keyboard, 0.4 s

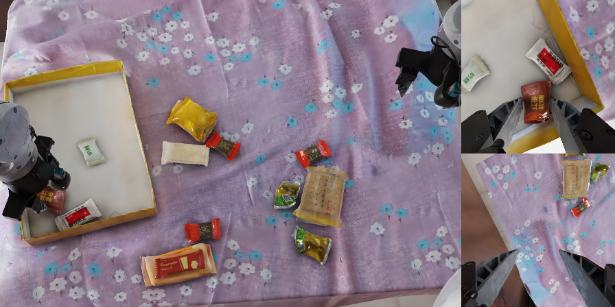R 315 668 370, 0 100 0, -95 0 32, 66. L -326 790 244, -1 100 -4, -22 -5 -98, 40. Camera 825, 0 93 38, 100 0 0

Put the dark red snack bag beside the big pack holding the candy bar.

R> x1 L> d6 r42 x4
